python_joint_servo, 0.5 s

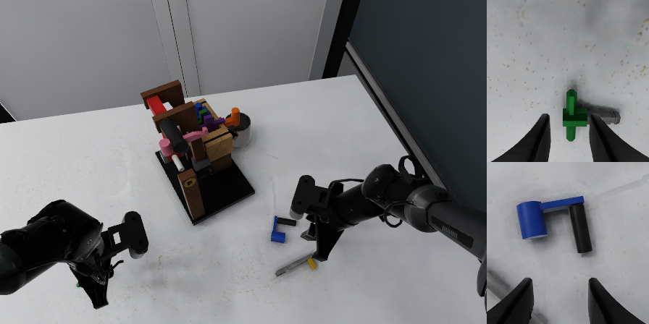R joints -3 100 -46 41 39 -93, 306 -232 58, 19 30 -93, 86 -51 1, 36. L joints -28 103 -60 13 54 30, 290 193 60, 8 19 -98, -96 -26 -13, 29. Camera 81 -54 646, 57 -9 -81, -16 -99 0
right.servo_j([-0.044, 1.746, -0.803, 0.724, 0.685, -1.627])
right.gripper.move(0.036)
left.servo_j([-0.493, 1.796, -1.041, 0.233, 0.938, 0.522])
left.gripper.move(0.029)

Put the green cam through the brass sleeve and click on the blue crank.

right.servo_j([-0.081, 1.825, -0.866, 0.858, 0.865, -1.862])
right.gripper.move(0.035)
left.servo_j([-0.495, 1.797, -1.035, 0.236, 0.938, 0.522])
